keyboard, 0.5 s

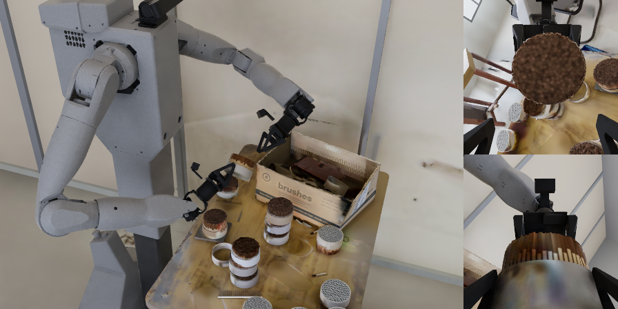R -3 1068 1486, 70 -49 52, 15 -61 -78, 83. L 109 1024 1533, -68 50 -53, -15 62 77, 89. Camera 1403, 0 56 83, 100 0 0

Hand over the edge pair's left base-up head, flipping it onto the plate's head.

R> f1 x13 L> a15 f26 s19
